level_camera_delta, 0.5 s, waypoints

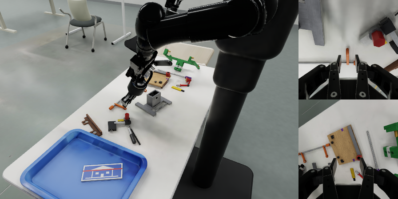R 85 448 1159, -27 96 -10, 73 27 62, 53. L -104 626 803, -39 88 26, -54 1 -84, 34. Camera 677, 0 60 80, 100 -1 0

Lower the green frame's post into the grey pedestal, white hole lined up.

R500500500500500500498 L486531508500500500499
